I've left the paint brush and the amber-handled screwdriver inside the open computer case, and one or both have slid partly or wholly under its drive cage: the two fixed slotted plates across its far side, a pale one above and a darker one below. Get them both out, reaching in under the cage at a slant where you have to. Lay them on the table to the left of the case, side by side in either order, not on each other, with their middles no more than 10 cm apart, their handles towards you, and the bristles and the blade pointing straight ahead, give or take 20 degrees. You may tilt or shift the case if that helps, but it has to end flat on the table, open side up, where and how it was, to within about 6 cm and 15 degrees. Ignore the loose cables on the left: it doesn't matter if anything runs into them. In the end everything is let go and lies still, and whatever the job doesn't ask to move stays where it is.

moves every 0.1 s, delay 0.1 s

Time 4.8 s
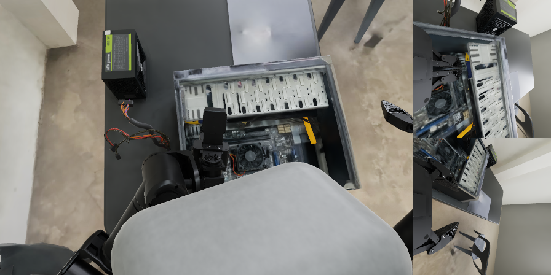C576 R604663320462556573589502545092e577657216 L498699304501578562600504493000e440659211

L497506502500498503500
L497505503500498502500e496499506
L498505502500498502500e494499507
L495506503501499503500
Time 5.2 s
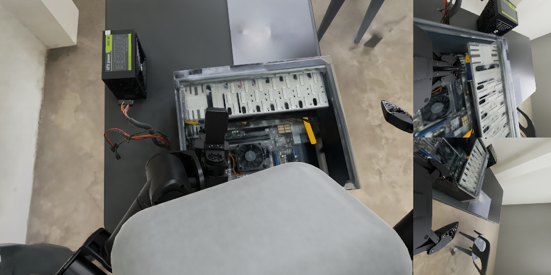C576 R604663320462556573589502545092e577657216 L497701306496578562600507497000e440659212

L497505502501499502500
L498503501
hold
hold
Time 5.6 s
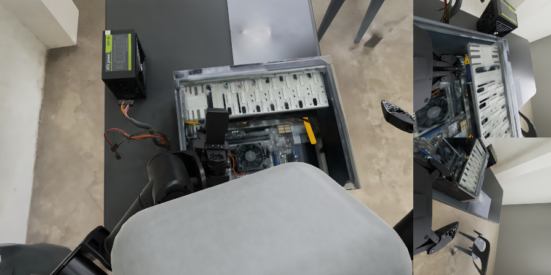C576 R604663320462556573589502545092e577657216 L496702306495577563600509498000e439659214

hold
L499509512502498498500
L497517525504496496500
L494522529504496497500
L494523529504496497500
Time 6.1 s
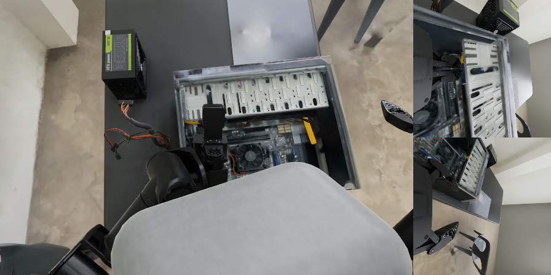C576 R604663320462556573589502545092e577657216 L495707314496575566600504502000e438659216

L495522523503497498500
L495520517e492497517
L497515512e491497519
L491517510
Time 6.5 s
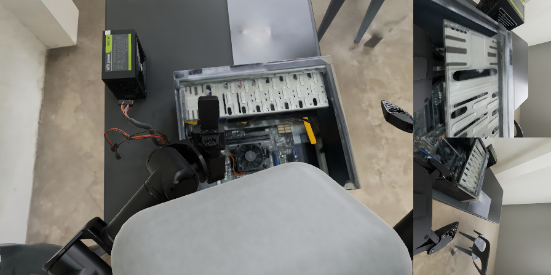C576 R604663320462556573589502545092e577657216 L497712323497572570600499505000e437658220

L488520504498500503500
L484523501497499504500
L500500500500500500500
L500500500
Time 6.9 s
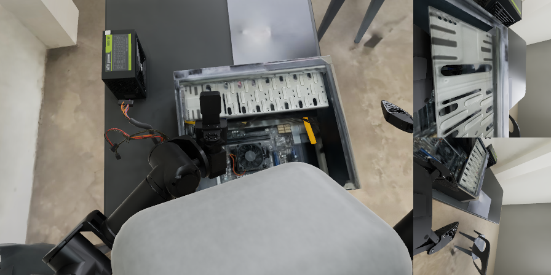C576 R604663320462556573589502545092e577657216 L499709325499570571600497504000e437658223

L498505496
L500499497
L502498498
hold
